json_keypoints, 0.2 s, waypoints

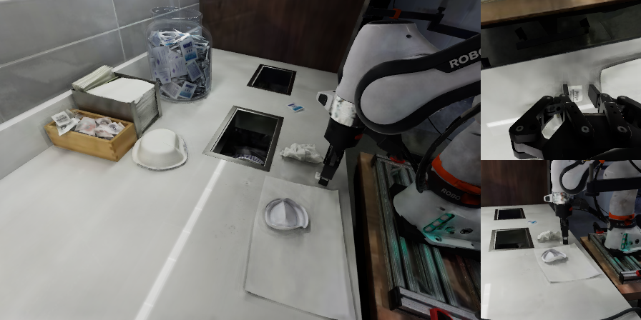R 266 39 14, -5 2 -100, 15 99 2, 39. Camera 379 516 416, 17 -73 -66, -94 -32 10
{"arm": {"points": [272.2, 36.5, 133.4, 261.5, 10.1, 13.1, 270.3, 68.7, 14.1]}}

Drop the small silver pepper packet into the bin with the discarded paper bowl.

{"arm": {"points": [273.3, 35.1, 131.4, 263.9, 12.0, 11.2, 271.5, 63.1, 11.9]}}
